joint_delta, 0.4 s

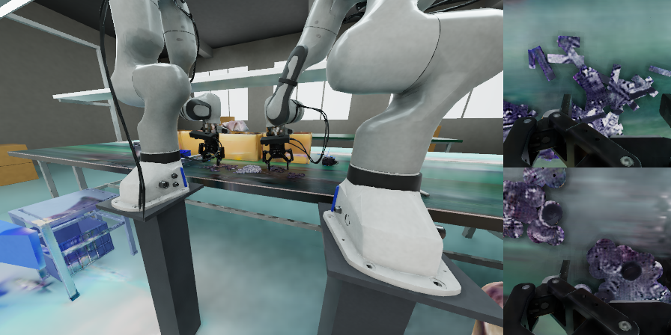R joints 9 20 26 -141 -32 151 63, 361 -35 5, 0 -12 -99, -3 99 -12, 88. L joints 1 -2 6 -172 36 169 -24, 299 321 21, 1 11 -99, 5 99 11, 86. Camera -377 -154 225, 91 32 -27, 34 -94 0

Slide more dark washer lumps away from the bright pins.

R456463481442498535449500 L410555420596357437422501
